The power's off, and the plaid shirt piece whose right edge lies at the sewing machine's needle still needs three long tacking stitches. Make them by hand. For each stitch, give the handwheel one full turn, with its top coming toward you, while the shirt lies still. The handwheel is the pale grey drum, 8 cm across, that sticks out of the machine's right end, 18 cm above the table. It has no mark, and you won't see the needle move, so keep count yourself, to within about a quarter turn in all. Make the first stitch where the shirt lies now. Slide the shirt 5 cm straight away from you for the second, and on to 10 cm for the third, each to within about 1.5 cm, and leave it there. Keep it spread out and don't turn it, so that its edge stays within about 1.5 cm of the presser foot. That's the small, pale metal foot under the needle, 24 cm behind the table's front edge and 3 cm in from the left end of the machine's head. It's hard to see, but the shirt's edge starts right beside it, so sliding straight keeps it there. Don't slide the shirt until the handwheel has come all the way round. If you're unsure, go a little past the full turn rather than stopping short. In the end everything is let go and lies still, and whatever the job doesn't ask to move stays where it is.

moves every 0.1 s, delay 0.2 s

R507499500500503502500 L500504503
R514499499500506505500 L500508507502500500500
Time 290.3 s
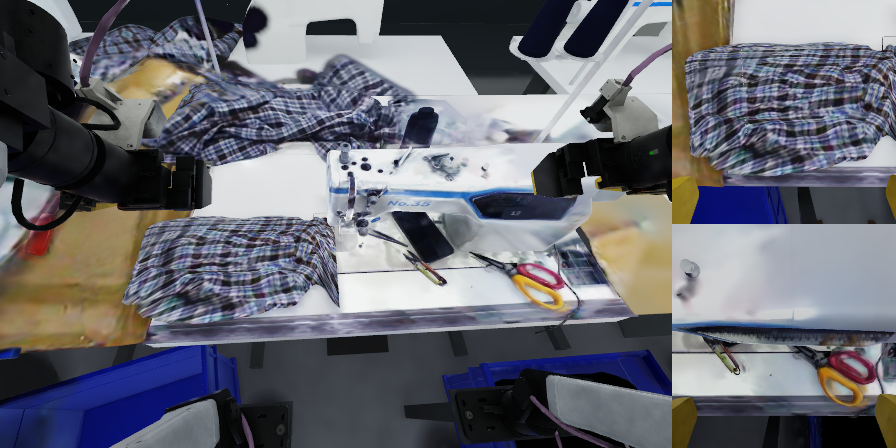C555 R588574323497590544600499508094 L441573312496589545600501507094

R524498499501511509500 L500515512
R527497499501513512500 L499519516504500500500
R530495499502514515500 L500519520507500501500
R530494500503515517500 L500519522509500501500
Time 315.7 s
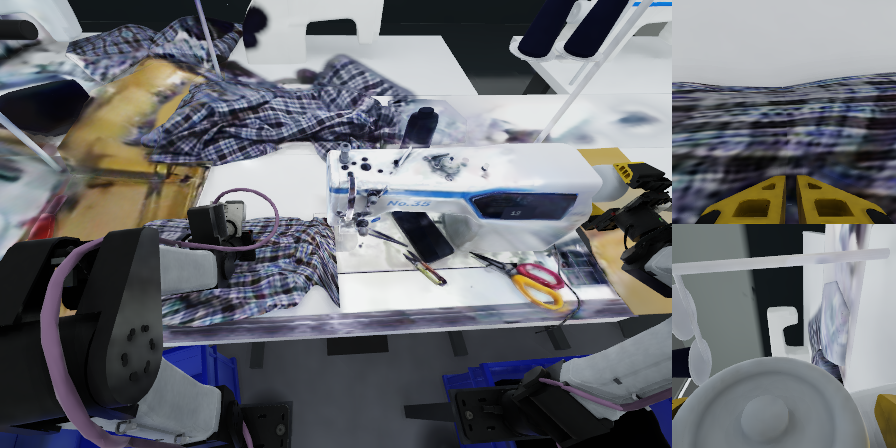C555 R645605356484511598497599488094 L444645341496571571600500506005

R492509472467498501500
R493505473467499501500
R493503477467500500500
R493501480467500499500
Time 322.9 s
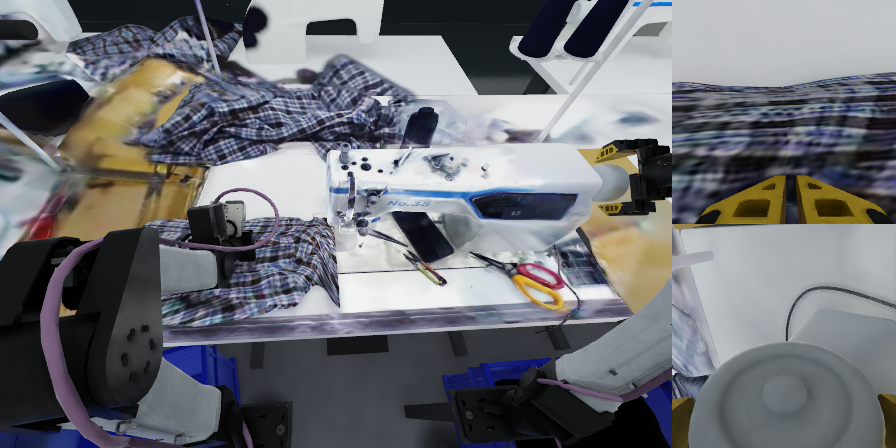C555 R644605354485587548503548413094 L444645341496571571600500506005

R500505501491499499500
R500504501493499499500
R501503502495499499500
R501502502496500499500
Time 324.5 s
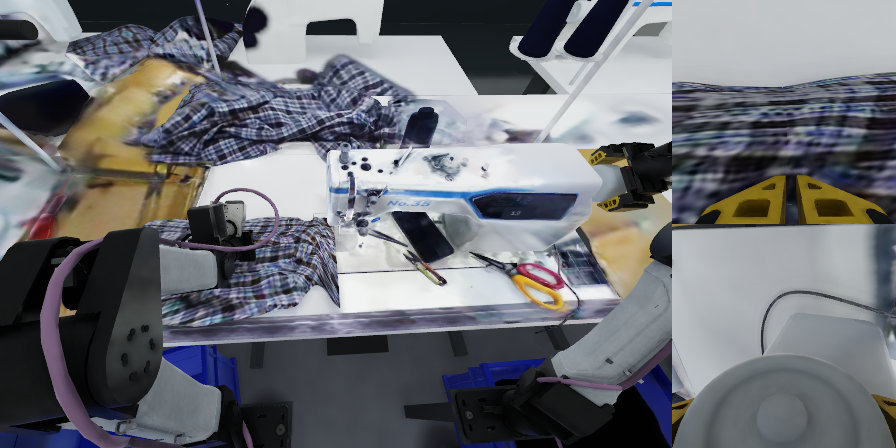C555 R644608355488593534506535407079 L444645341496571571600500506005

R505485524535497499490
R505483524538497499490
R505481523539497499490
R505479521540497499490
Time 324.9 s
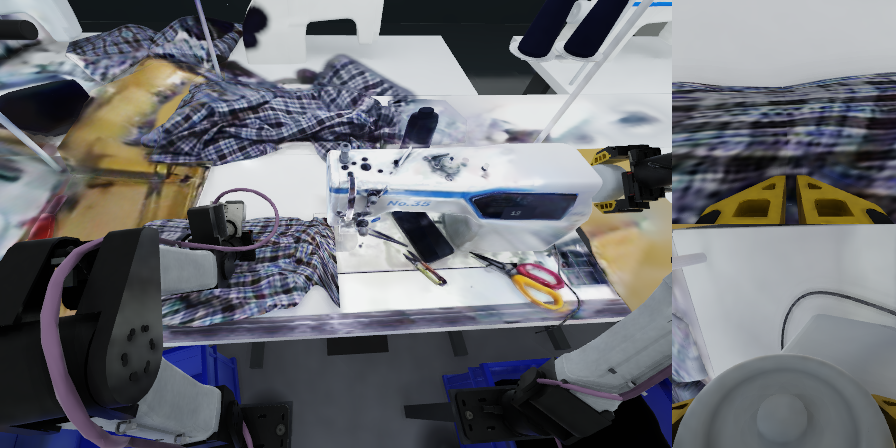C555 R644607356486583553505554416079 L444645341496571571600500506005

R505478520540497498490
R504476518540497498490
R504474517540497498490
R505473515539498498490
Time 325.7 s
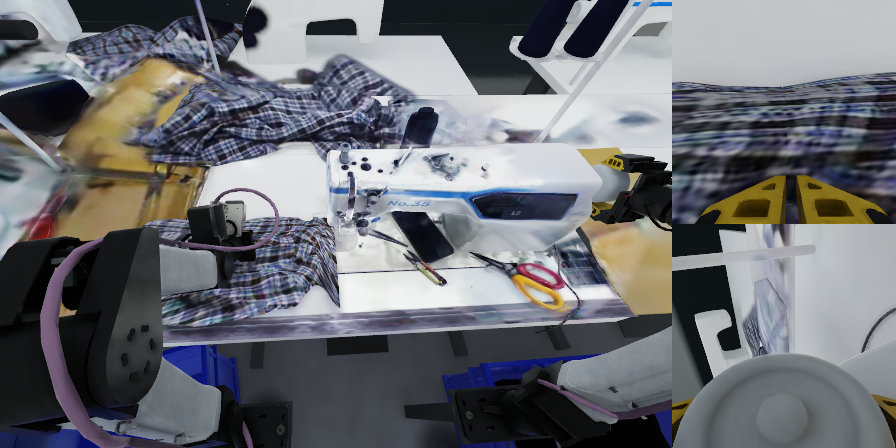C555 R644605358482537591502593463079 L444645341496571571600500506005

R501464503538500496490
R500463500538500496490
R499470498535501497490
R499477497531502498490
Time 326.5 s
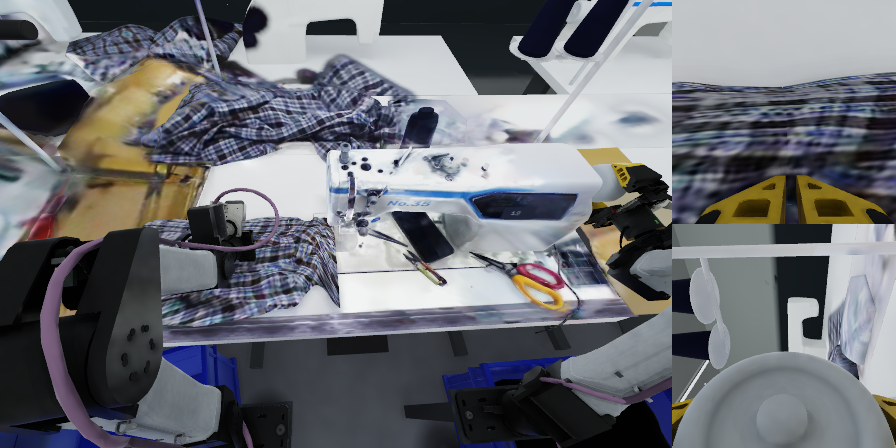C555 R644603358480491597499600509079 L444645341496571571600500506005

R501507497496503502513
R499511496491501500500
R497514491484500500500 L500501502
R496518485477499501500 L500501505
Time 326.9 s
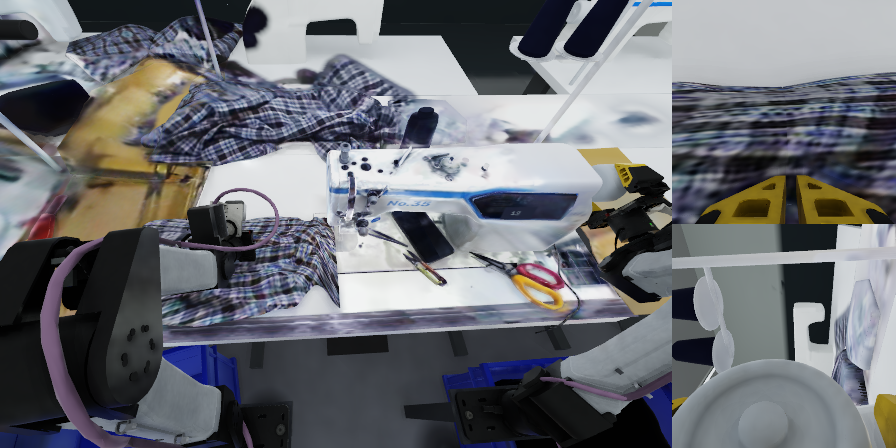C555 R645604358483489598496599510093 L444645341496571571600500506005

R493518478472498502500 L499502509
R492518473470498502500 L499502514
R492514471469498501500 L499501519
R492511470468497501500 L499502521
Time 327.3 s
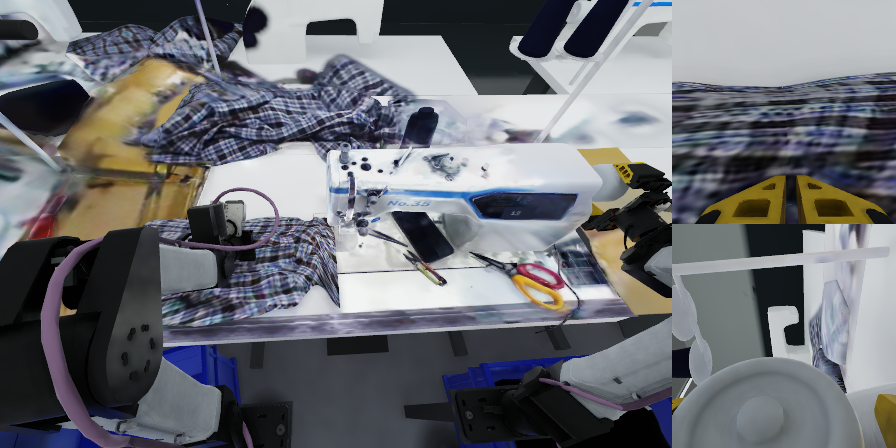C555 R645605356484508598496600491094 L444645341496571570600500506005

R492506472468498500500 L499502521
R492502474467498499500 L499502521
R492500478467499498500 L499502522
R492498482468499497500 L499502522
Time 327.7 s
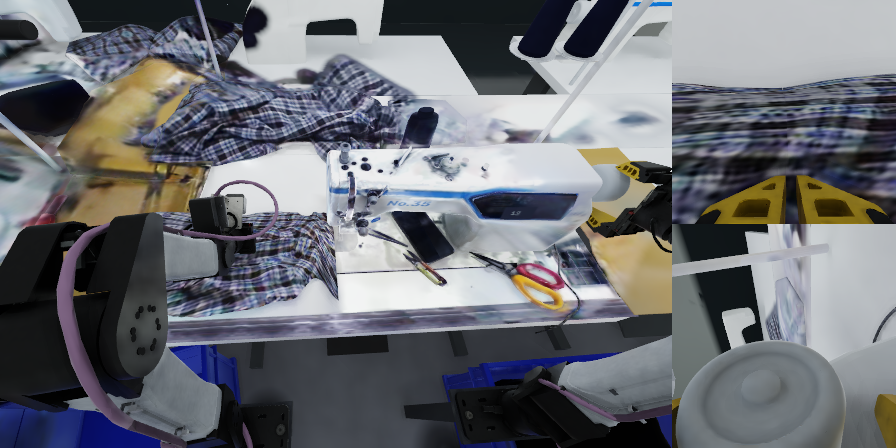C555 R646605351483539590496592460094 L443645347496571570600500506005

R491500487468499497500 L499502521
R490505492468498498500 L499502520
R490514495467498500500 L500502517
R491519495466499500500 L500502516
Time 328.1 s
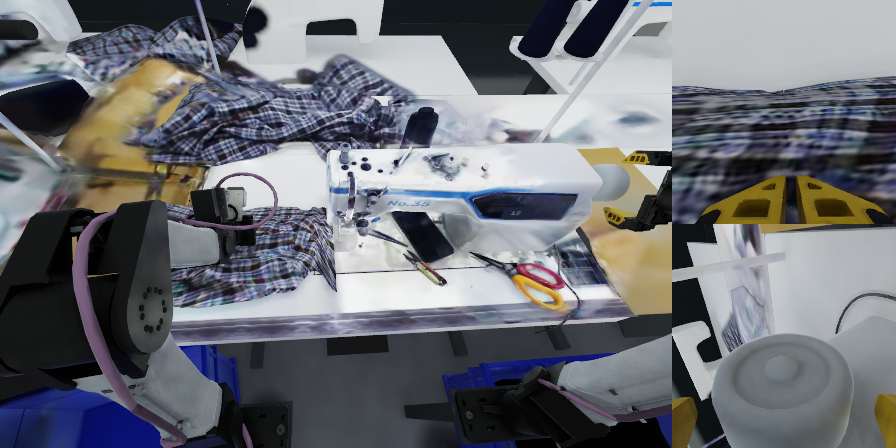C555 R646600350486560578500579439094 L442645351496571570600500505005

R492520495468499500500 L500502512
R492518495470499499500 L500502510
R494514491478499500500 L500502508
R495511491482499500500 L500502509
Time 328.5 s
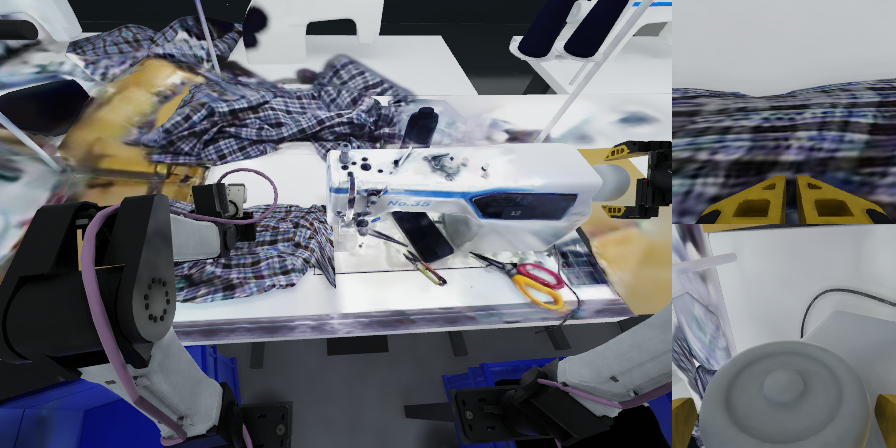C555 R645604354486583554502555417094 L442645353496572569600500505005

R495509492485499500500 L500502508
R497506496488499499500 L500502508
R496505500491498499500 L500501509
R497503501493499499500 L500501509
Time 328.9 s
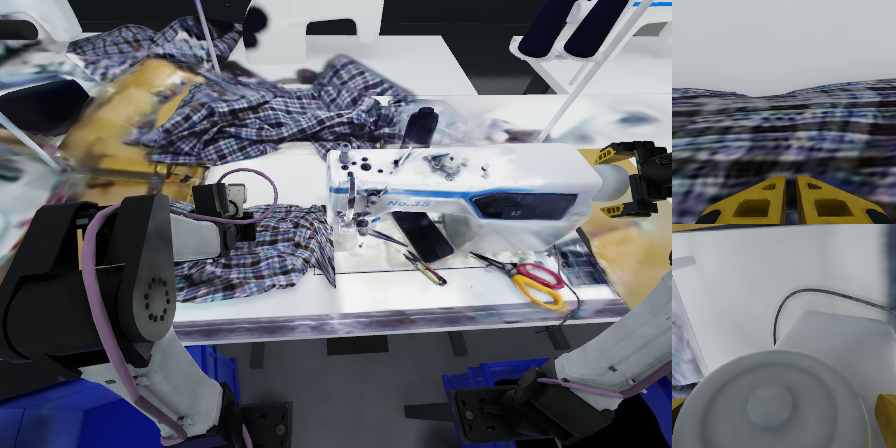C555 R645606354486590542503543410094 L442645353496572569600500505005

R500502502495499499500 L500502508
R500502502496499499500 L500501508
R499501500497499500500 L500501508
R498501498 L500501508
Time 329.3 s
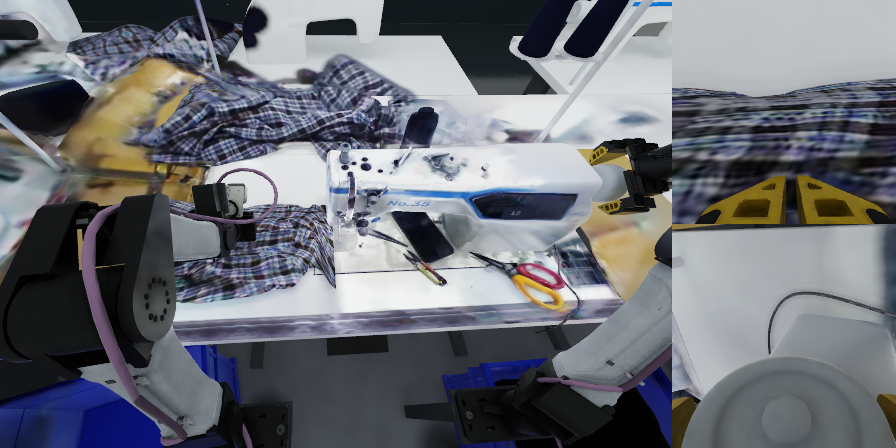C555 R645607356487592537505537407094 L442645353496572569600500505005

R498500498 L500502508
R498500498 L500501508
L500501508
L500501508
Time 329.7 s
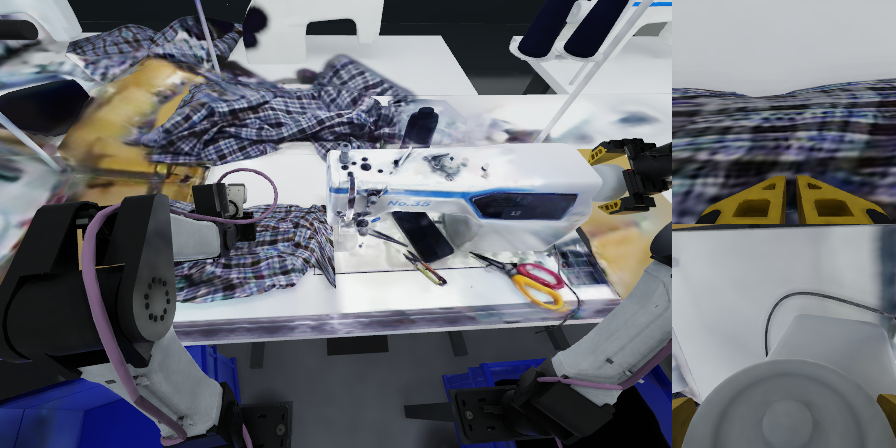C555 R645608356487593535505535407094 L442645353496572569600500505005

L500502508
L500501508
L500502508
L500502508
L500501508
L500501508
L500502508
R500501500500500500472 L500501504
R499501500500500500472 L500500500
R502497507507500499485
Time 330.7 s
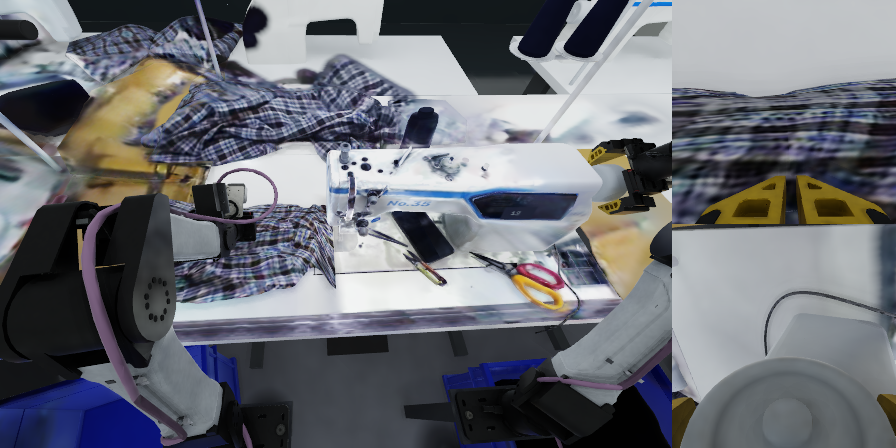C555 R644608356487593534505535407087 L442645353496572569600500505005

R505493515514499498492
R505490518521499498492
R506488521526499498492
R506485521531498498490
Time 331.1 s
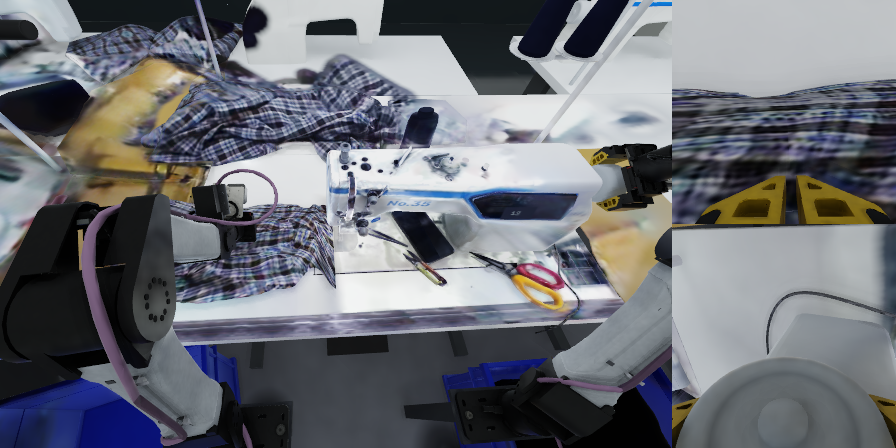C555 R644608356487591540506540409075 L442645353496571570600500505005

R505483521533498498490
R505482520535498498490
R505480519536498498490
R505479517536499498490
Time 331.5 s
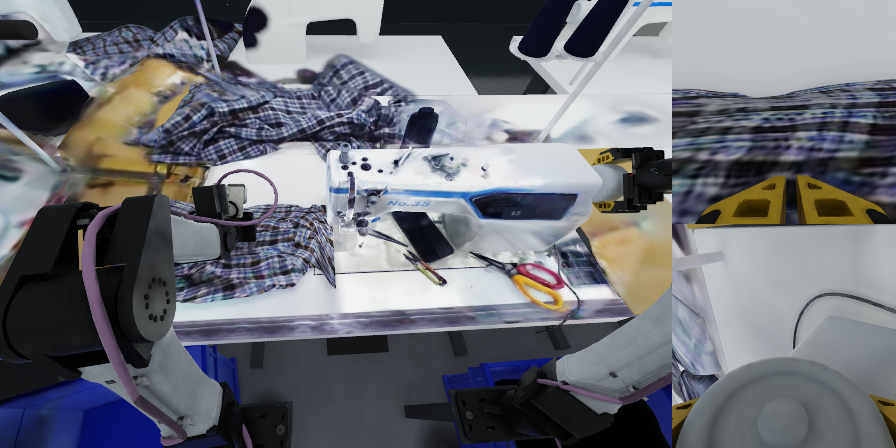C555 R644607356486580558505559420075 L442645353496571570600500505005

R505477516536499498490
R505475514535499498490
R505474513535499497490
R504472511535499497490
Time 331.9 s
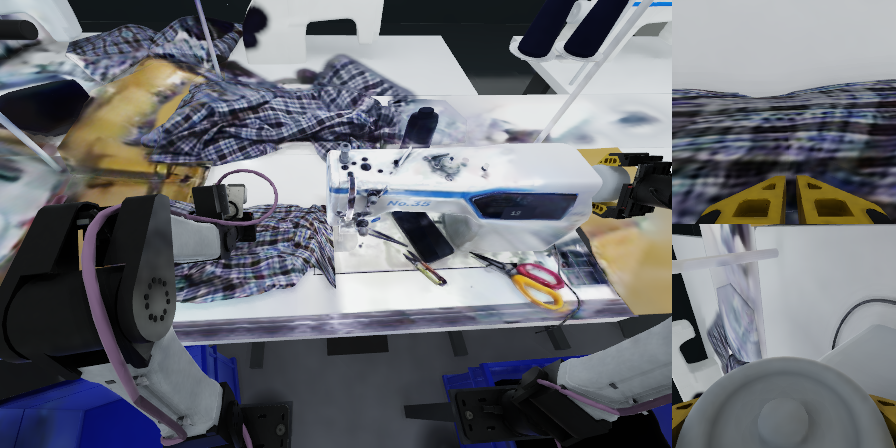C555 R644606357484559579504581441075 L442645353496571570600500505005

R504470510536499497490
R503468507536499496490
R502466505536499496490
R500466503536499496490
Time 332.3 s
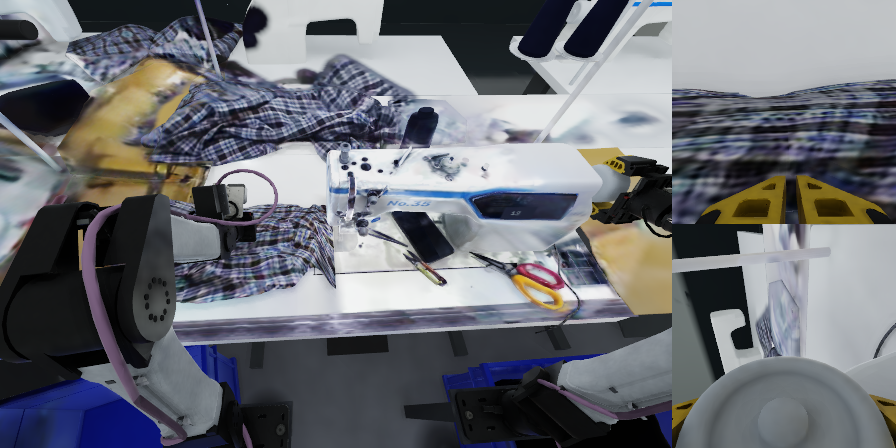C555 R644605358484533593502594466075 L442645353496571570600500505005

R499465500536498496490
R498472499532498498490
R497478497528499499490
R498489498519499500490
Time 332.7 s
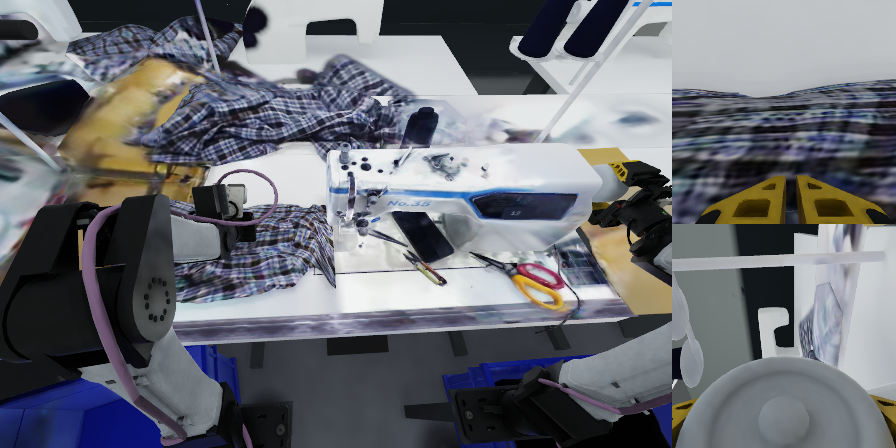C555 R644603358485507599501600493075 L442645353496571570600500505005

R499499499511499501490
R499500498505499501520
R499501498503499501520
R499507497496499502515
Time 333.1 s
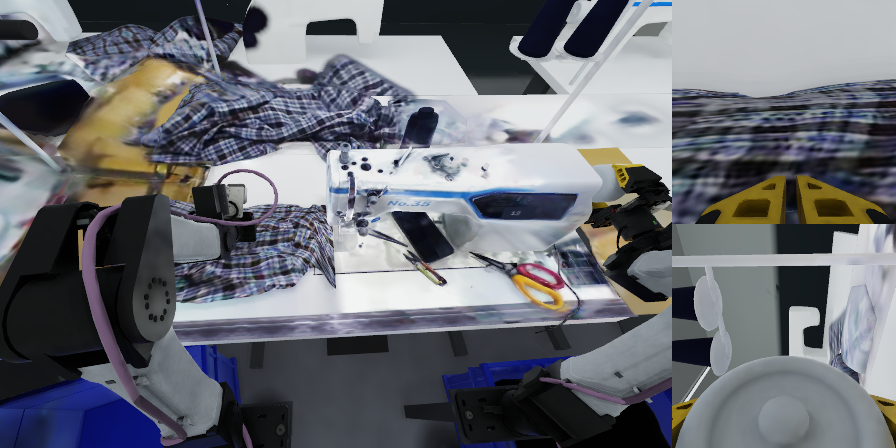C555 R644602358484491598499600509077 L442645353496571570600500505005

R499513497491498502500
R499517492483498502500
R496517487478497502500
R494516480473496503500
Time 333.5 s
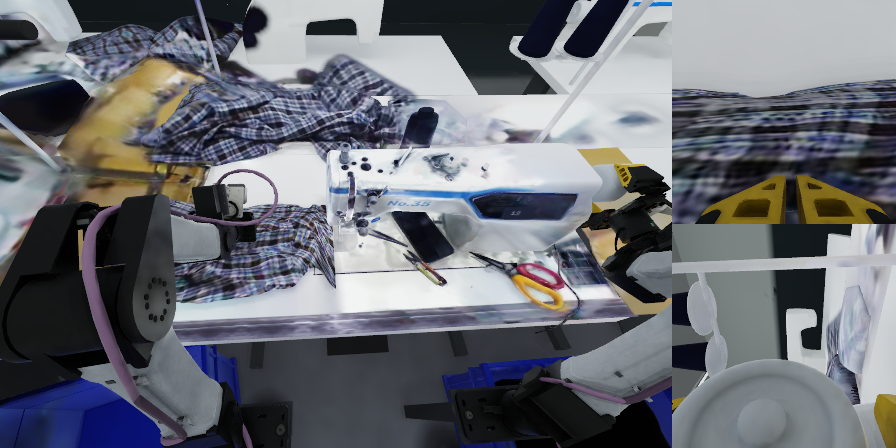C555 R645605358486496599497600504094 L442645353496571570600500505005

R492517476471496503500
R493513474469496503500
R494511473468497503500
R495507475467498502500
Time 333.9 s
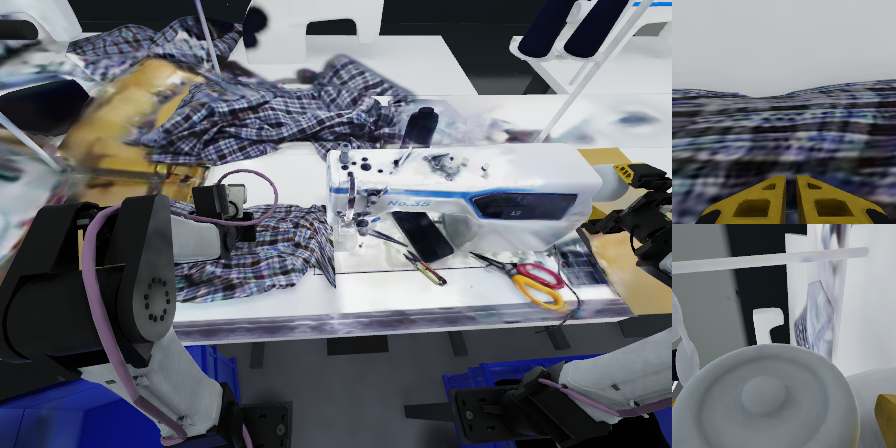C555 R644605353484520597498598480094 L442645353496571570600500505005

R497503477467499501500
R498501481467500500500
R498499485468500499500
R497501490468500499500
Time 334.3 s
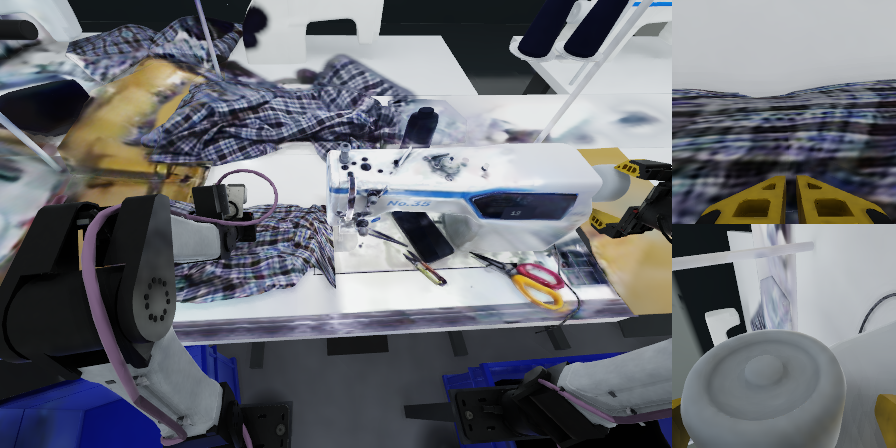C555 R645604349483547587499588452094 L442645353496571570600500505005

R496507495468500500500
R496515497467500501500
R496517498467501501500
R497517498469501500500
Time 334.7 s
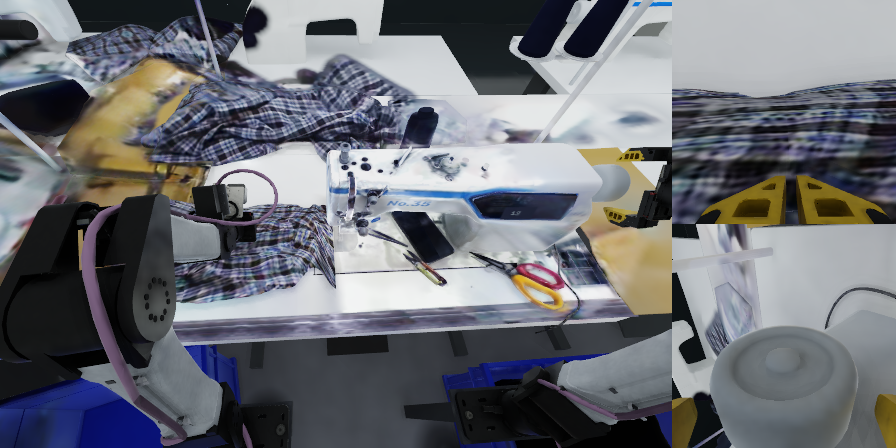C555 R645601350485567573502574432094 L442645353496571570600500505005

R497515498471501499500
R499512494479501499500
R500511494482501499500
R501509495485502500500
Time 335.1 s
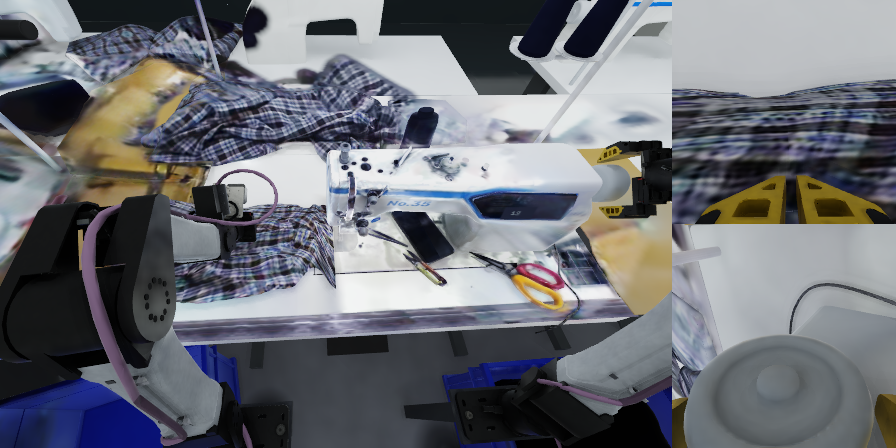C555 R643604354485584551504552415094 L442645353496571570600500505005

R503506499488501499500
R502506502491501500500
R502504503493501500500
R503502505494501499500
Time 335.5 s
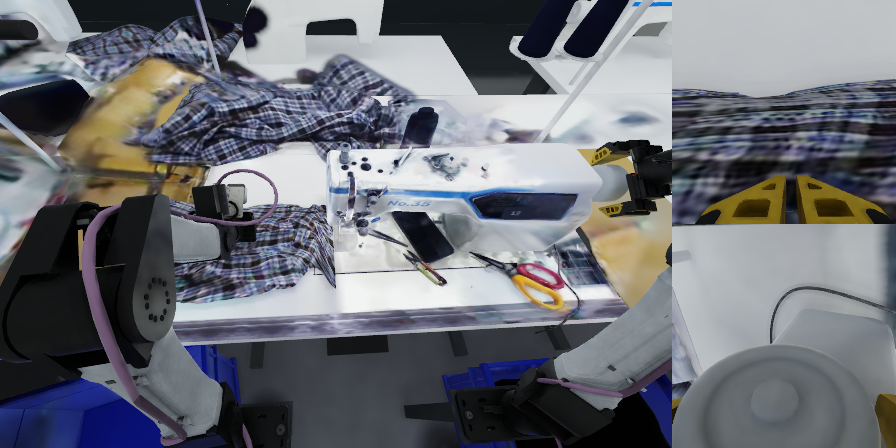C555 R643607354486591540506541409094 L442645353496571570600500505005

R503502504496501499500
R502502502497502500500
R502502499498502501500
R504501500
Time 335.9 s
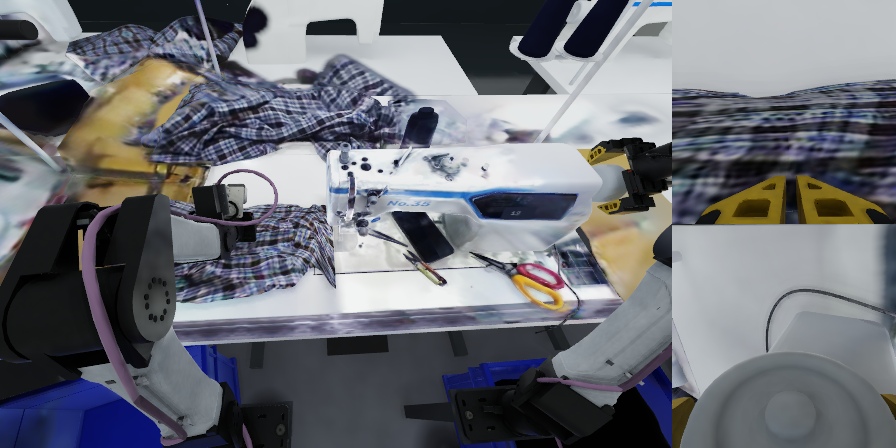C555 R643607355487593535508537407094 L442645353496571570600500505005

R504500501
R504500502
R504500501
R503501500
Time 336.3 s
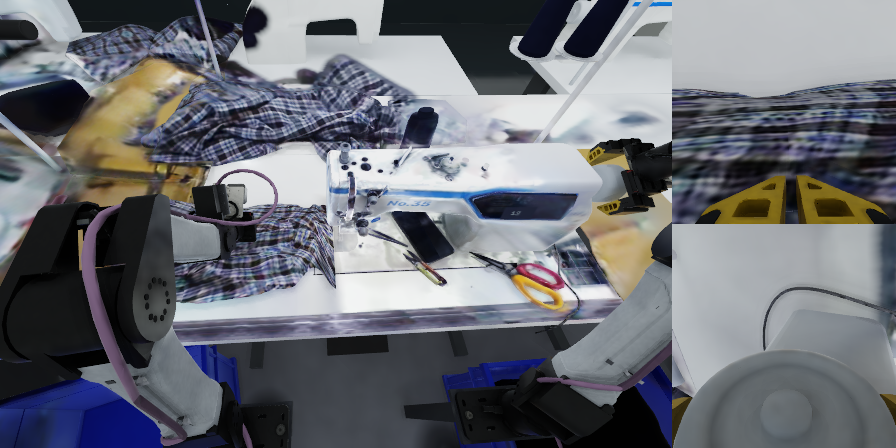C555 R643607355487593534507536407094 L442645353496571570600500505005

hold
hold
hold
R500500500500500499472
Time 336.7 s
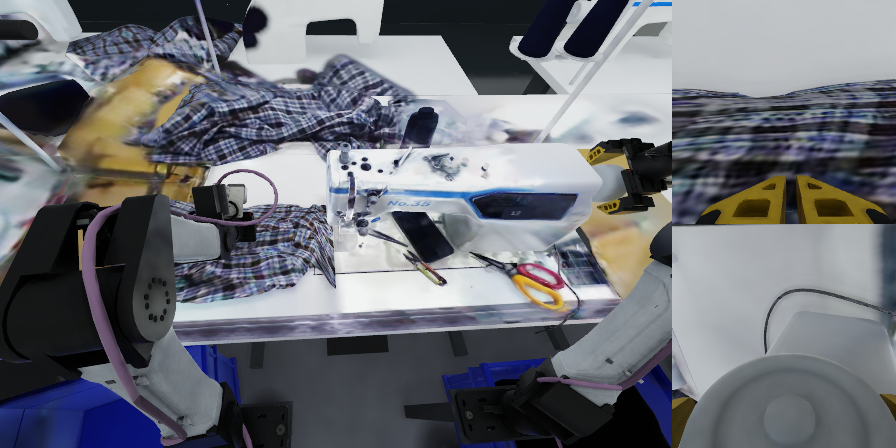C555 R644608356487593534506535407094 L442645353496571570600500505005

R500501501500500499472
R503497508507500498485
R506492516514499498490
R506489520522499498490
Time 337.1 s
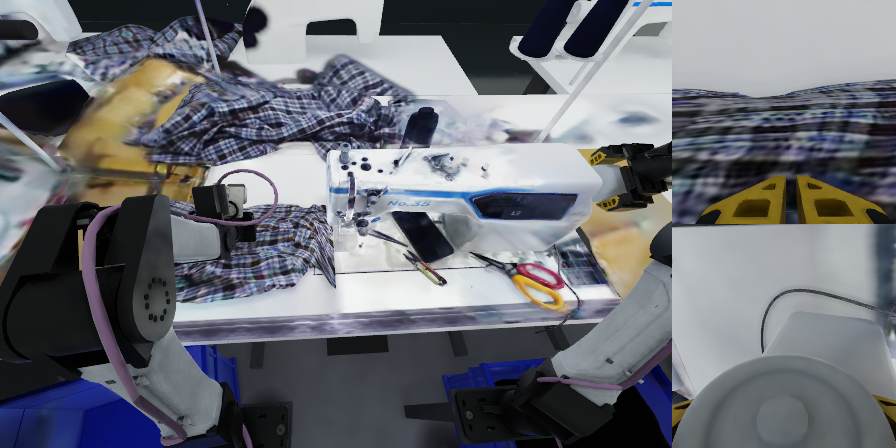C555 R644608355487593533506534406077 L442645353496571570600500505005

R506486523528498498490
R506484523534498498490
R505482523536498498490
R505480522538498498490
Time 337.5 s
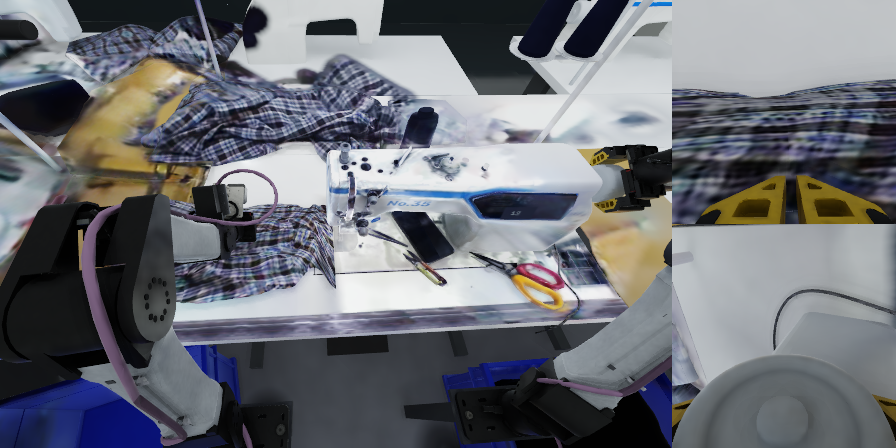C555 R644608356486587547505548413077 L442645353496571570600500505005

R505479521538498498490
R505477519538498498490
R505476518538498497490
R505474516538498497490
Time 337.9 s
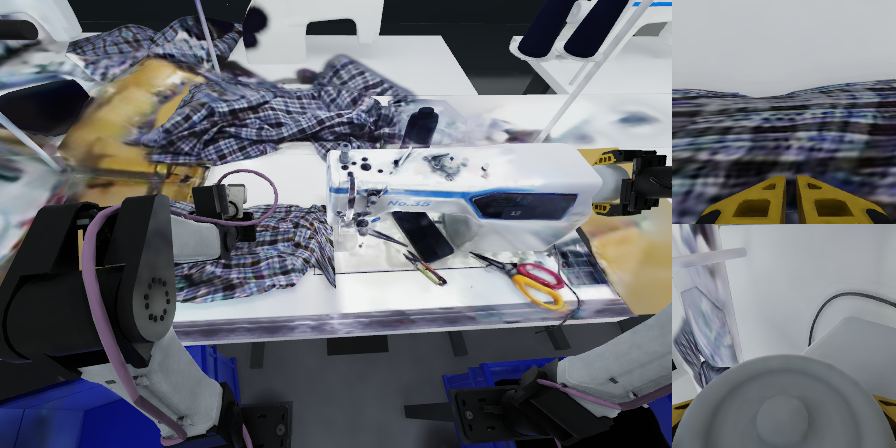C555 R644607357484570570504571430077 L442645353496571570600500505005

R504472515538499497490
R504470513538499496490
R504468511538499496490
R504466508538500496490
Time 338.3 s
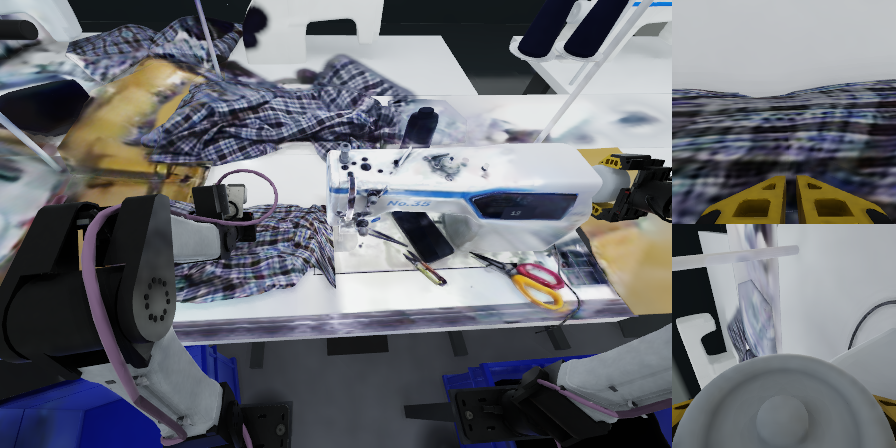C555 R644605358483545588503589454077 L442645353496571570600500505005

R503464506538500496490
R502464503538500496490
R500463500537500496490
R499470498533500497490
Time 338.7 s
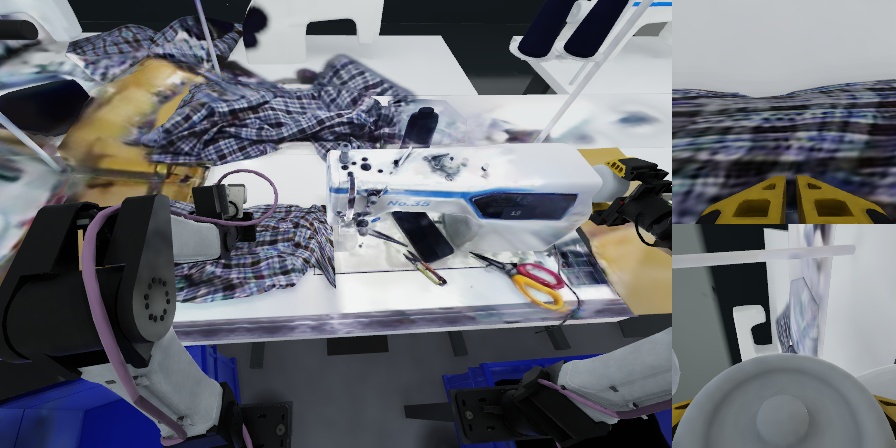C555 R644604358483518597501598482077 L442645353496571570600500505005

R499477497529501498490
R500487498520501500490
R501498499511502501490
R501499498506502501519
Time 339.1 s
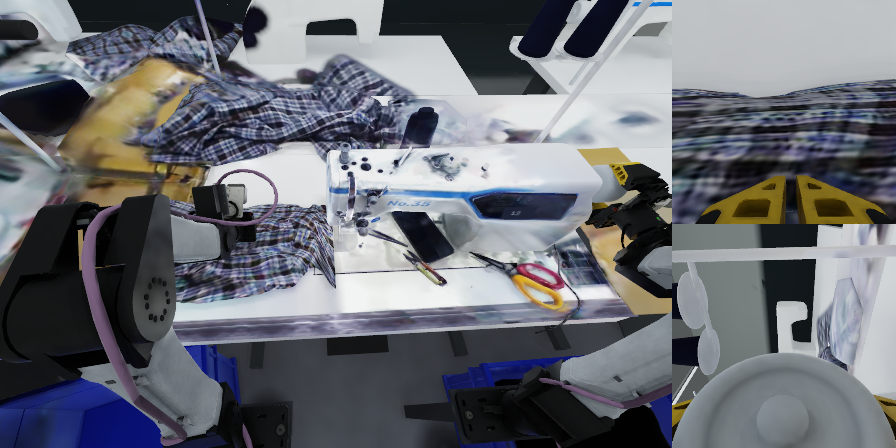C555 R643603358481494598500600506077 L442645353496571570600500505005

R501500497503502501519
R501506497497502502513
R499510496492501501500
R497515491484500501500
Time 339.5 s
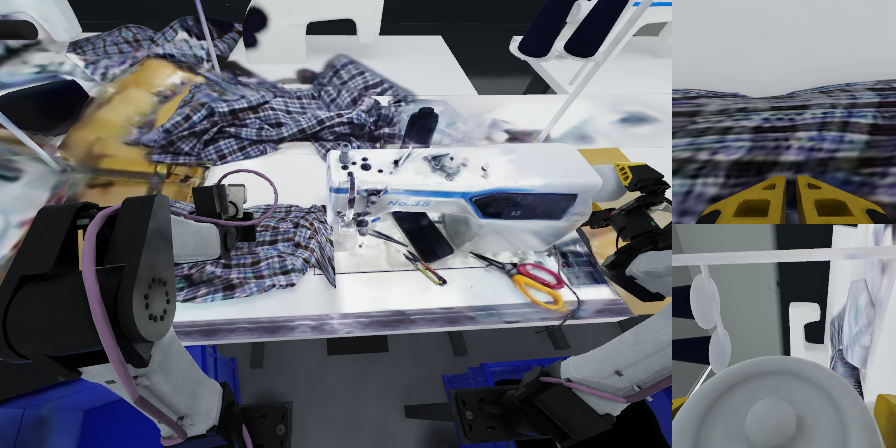C555 R644604358483491598497600509093 L442645353496571570600500505005

R494516486478498501500
R492516479473498502500
R491515474470497501500
R491511472469497501500
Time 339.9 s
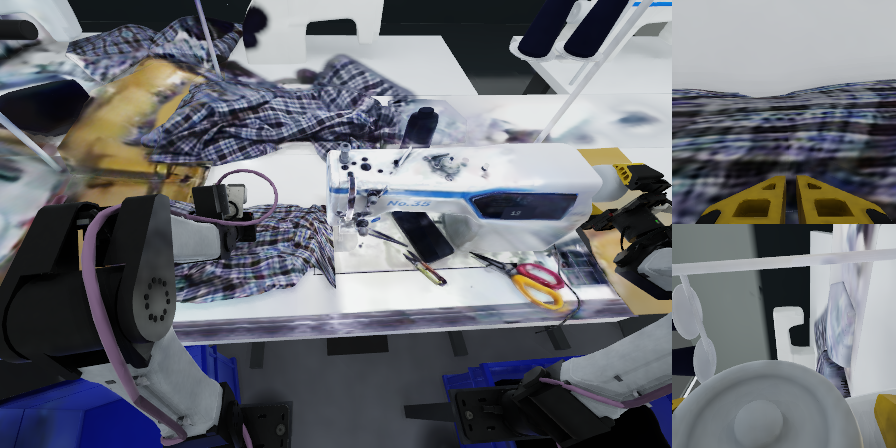C555 R645606356485507599496600492094 L442645353496571570600500505005

R491508472468497501500
R491504475468498500500
R491500477468498499500
R491498481469498498500
